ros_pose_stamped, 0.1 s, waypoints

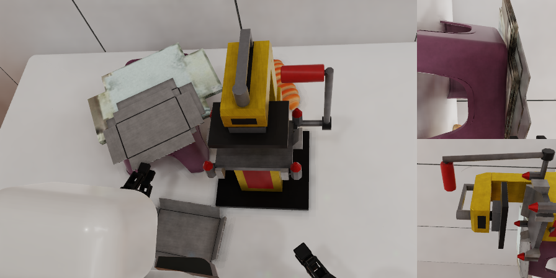R 163 -179 200, 76 65 5, 7 -2 -100, 35. L 316 120 143, 97 -22 -1, 1 -1 100, 22. Camera -1 -197 859, 46 24 -85, 12 -97 -21
right_pose: {position: {x: 0.1632, y: -0.1788, z: 0.1996}, orientation: {x: -0.635, y: 0.270, z: -0.322, w: 0.647}}
right_gripper: {position: 0.0346}
left_pose: {position: {x: 0.3164, y: 0.1201, z: 0.1427}, orientation: {x: 0.557, y: 0.441, z: 0.440, w: 0.549}}
left_gripper: {position: 0.0222}

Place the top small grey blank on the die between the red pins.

right_pose: {position: {x: 0.1639, y: -0.1792, z: 0.1998}, orientation: {x: -0.636, y: 0.271, z: -0.322, w: 0.648}}
right_gripper: {position: 0.0344}
left_pose: {position: {x: 0.3381, y: 0.1137, z: 0.1450}, orientation: {x: 0.554, y: 0.440, z: 0.442, w: 0.551}}
left_gripper: {position: 0.0224}
